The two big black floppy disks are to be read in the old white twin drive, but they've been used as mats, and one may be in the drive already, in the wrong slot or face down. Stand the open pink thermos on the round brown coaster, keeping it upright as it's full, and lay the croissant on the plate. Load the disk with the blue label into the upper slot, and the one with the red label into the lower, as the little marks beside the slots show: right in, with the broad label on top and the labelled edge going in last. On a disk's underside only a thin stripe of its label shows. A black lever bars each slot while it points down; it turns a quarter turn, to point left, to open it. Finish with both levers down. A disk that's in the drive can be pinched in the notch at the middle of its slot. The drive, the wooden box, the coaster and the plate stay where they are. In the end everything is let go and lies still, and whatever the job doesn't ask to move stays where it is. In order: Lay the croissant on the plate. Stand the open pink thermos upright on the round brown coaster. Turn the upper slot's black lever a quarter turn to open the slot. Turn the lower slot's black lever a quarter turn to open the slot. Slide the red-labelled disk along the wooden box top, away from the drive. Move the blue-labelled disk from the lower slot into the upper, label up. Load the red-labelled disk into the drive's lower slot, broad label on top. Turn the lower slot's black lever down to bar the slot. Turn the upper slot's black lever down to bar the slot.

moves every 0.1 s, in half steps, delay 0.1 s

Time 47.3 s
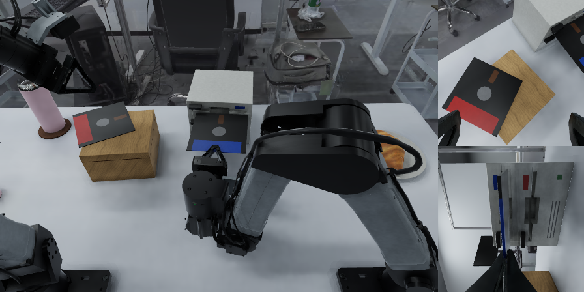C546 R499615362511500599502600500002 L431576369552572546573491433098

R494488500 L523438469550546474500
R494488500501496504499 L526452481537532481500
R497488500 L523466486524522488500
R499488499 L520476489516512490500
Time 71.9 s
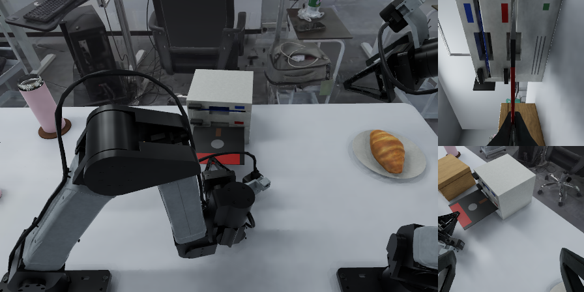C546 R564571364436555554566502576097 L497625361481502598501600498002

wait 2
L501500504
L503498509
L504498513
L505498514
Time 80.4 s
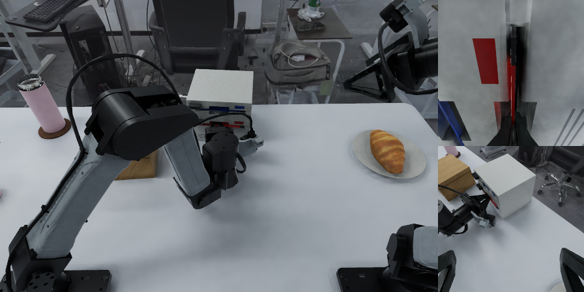C546 R564571364436555554566502576097 L499625395490502599500600498002

L500506514
L500506514
L500506511
L500506511
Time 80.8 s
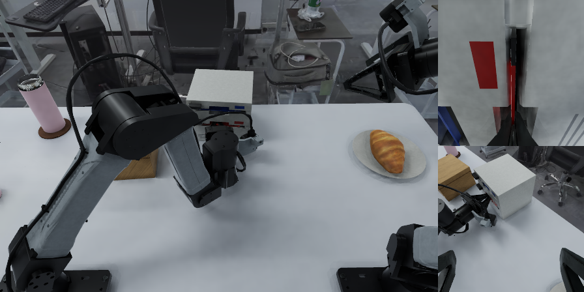C546 R564571364436555554566502576097 L499625396490501599501600499002

L498506510
L497506508
L497506508
L497506508
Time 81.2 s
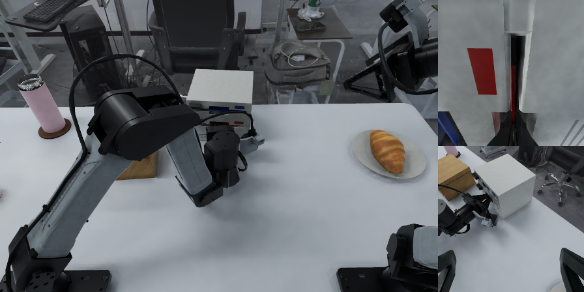C546 R564571364436555554566502576097 L499625396489501599501600499002

L497506508501500501514
L497506508501500501511
L496506507501498501506
L496504507
L497504506
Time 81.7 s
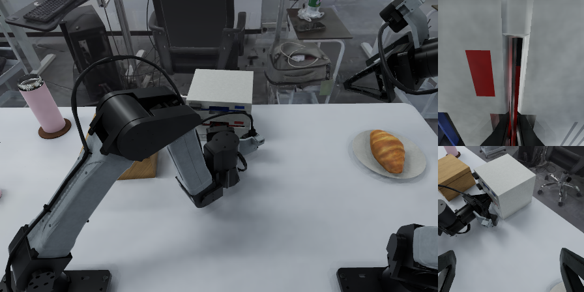C546 R564571364436555554566502576097 L499626396489500599502600500008

L497504506
L495504491
L492504474
L491504459
L490504443
L487504429497496506500
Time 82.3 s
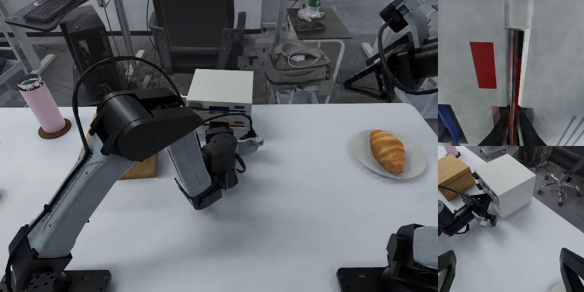C546 R564571364436555554566502576097 L499626394490500599503600501011

L486500419497496506500
L452484441497492508532
L421460470500486503532
L417452488500484503516
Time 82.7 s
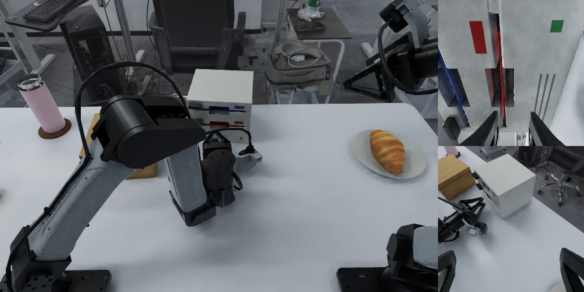C546 R564571364436555554566502576097 L495628385491502600498600498042

L425452500503484500500
L452462496503490500500
L475474491501494501500
L486478488
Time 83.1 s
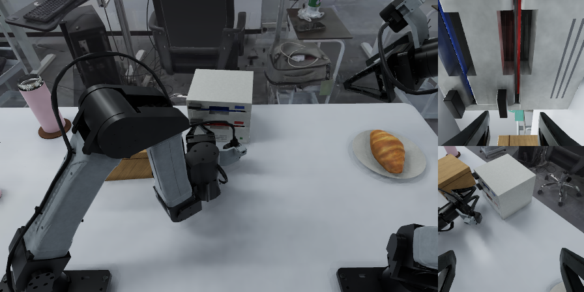C546 R564571364436555554566502576097 L487625386485502599497600498044

L489478488
L490478504
L493478521
L495482532
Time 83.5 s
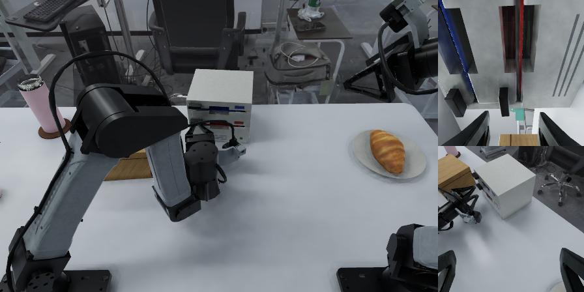C546 R564571364436555554566502576097 L485624387484502599497600498044

L502484537
L508484523
L508490509
L507492502
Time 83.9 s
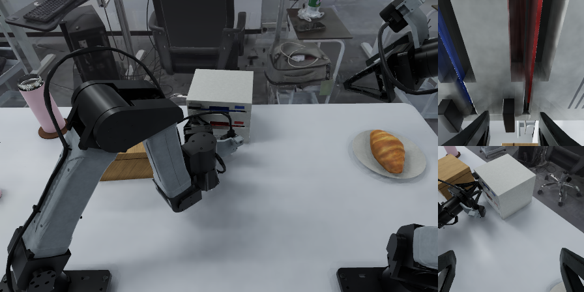C546 R564571364436555554566502576097 L485623392483501599498600499044

L506494500
L506494500
L506494500
L506492500
